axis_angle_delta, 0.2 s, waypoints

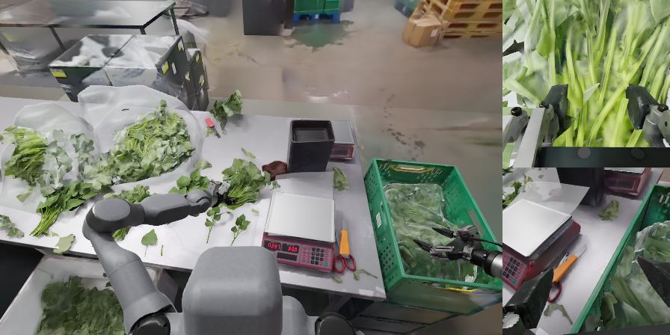R 301 -580 290, 72 39 -58, 48 -88 0, 88. L 644 93 14, 58 -42 -69, -59 -81 0, 49. Camera -87 -42 1065, 66 4 -75, 2 -100 -3

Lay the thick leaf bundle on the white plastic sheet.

left position: -0.3 0.2 2.8; rotation: -0.21 0.98 -0.06 0.4; gripper: 0.7
